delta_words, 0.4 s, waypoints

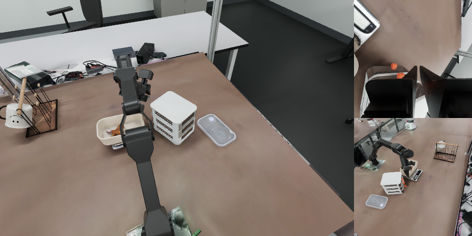R -132 592 674, 29 79 54, 26 -61 75, 5. Camera 736, 0 74 67, 100 0 0

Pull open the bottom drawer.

R right 8 down 6 away 75 tipaway 10 ccw 10 tipright 7 close 1
